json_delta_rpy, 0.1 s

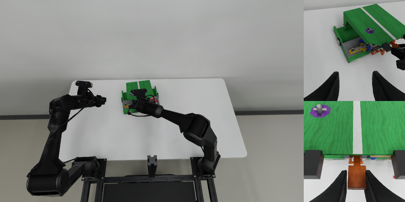R 322 40 173, 49 8 -87, 14 -99 -1, 19. L 278 236 317, 54 -34 -77, -28 -93 22, 37. Camera -126 -9 991, 50 -1 -87, -2 -100 1

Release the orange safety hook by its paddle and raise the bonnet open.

{"right": {"grip": 0.00}}
